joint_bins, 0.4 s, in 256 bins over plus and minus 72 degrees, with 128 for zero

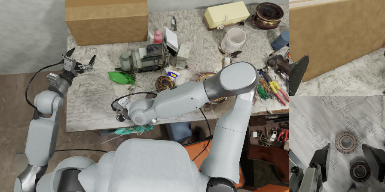R joints -137 -79 93 120 136 -22 42, 298 142 26, 19 33 -93, 87 -50 0, 48. L joints 77 -48 -50 -120 -45 32 12, 538 319 182, 92 -28 -26, -29 -96 0, 100. Camera 57 22 1093, 30 1 -95, 8 -100 2

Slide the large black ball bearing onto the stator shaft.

126 127 127 126 126 129 128 123 128 128 128 128 128 128 128 255
